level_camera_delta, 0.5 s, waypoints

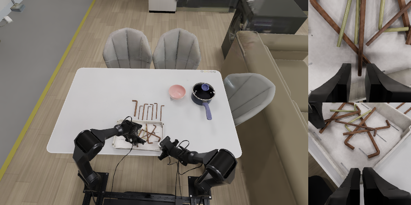R 51 992 341, -48 72 50, 72 0 70, 2. L -127 1018 374, 3 100 -2, 92 -4 -40, 19. Camera 1045, 0 83 56, 100 0 0

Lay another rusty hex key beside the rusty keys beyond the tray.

R501502499499500499501 L502508500501500499501
